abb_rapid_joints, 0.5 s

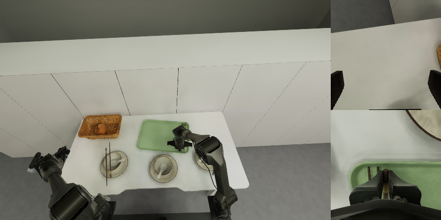R joints 29 122 -77 -5 52 41, 338 -132 25, -4 -6 -100, 18 98 -7, 7. L joints 51 70 -47 -3 41 -28, 201 535 210, 33 37 -87, 93 -25 25, 99. Camera -115 -40 987, 65 0 -76, -4 -100 -3
T_ROB_R: MoveAbsJ [29.5,122.2,-77.0,-4.7,52.1,41.2], vmax, fine, tool0;
T_ROB_R: g_MoveTo 7.4;
T_ROB_L: MoveAbsJ [51.2,70.3,-47.3,-2.8,40.7,-28.1], vmax, fine, tool0;
T_ROB_L: g_MoveTo 99.2;

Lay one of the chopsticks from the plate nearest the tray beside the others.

T_ROB_R: MoveAbsJ [29.8,121.7,-77.1,-5.5,51.8,41.3], vmax, fine, tool0;
T_ROB_R: g_MoveTo 0.0;
